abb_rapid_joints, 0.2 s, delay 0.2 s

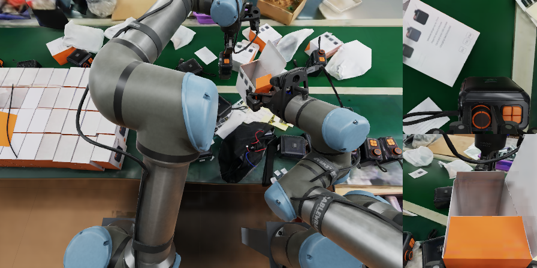R joints -52 -75 -150 8 80 7, 461 -152 225, 75 34 -57, 42 -91 1, 61. L joints -107 -136 -54 -80 91 71, 718 -74 127, -1 0 -100, -100 -3 1, 25. Camera 76 8 752, 40 2 -92, 2 -100 -2
T_ROB_R: MoveAbsJ [-52.0,-75.3,-149.6,8.4,79.8,7.4], vmax, fine, tool0;
T_ROB_R: g_MoveTo 61.0;
T_ROB_L: MoveAbsJ [-106.9,-135.9,-54.0,-80.1,91.3,71.4], vmax, fine, tool0;
T_ROB_L: g_MoveTo 24.8;

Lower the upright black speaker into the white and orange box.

T_ROB_R: g_MoveTo 20.2;
T_ROB_L: MoveAbsJ [-106.9,-135.5,-54.2,-80.0,91.3,71.4], vmax, fine, tool0;
T_ROB_L: g_MoveTo 0.0;
